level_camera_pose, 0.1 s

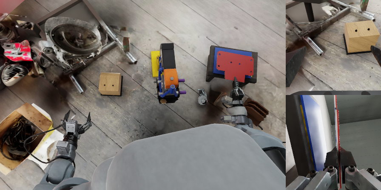R 495 1016 345, 2 2 100, 8 -100 2, 4. L -305 954 155, 4 48 88, 99 8 -8, 93. Camera 1203, 0 97 24, 100 0 0
R624754336502502600508400502004 L424739289504548588599508492093

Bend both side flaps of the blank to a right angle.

R618747339499503600519402503000 L427738292503543590599511491087
